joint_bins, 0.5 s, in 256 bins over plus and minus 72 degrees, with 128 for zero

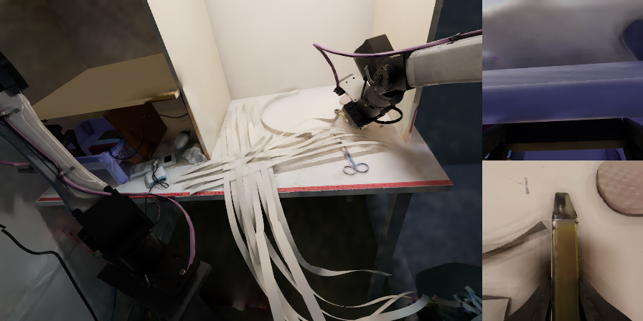R joints 38 157 134 -28 2 -13, 524 64 16, 51 36 -78, 72 -67 17, 20. L joints 77 122 101 -60 15 -119, 144 771 104, 29 10 -95, -26 97 2, 81. Camera -88 1 422, 61 47 -63, 44 -87 -23

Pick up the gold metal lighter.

128 117 118 128 128 129 0 128 121 135 119 123 135 178
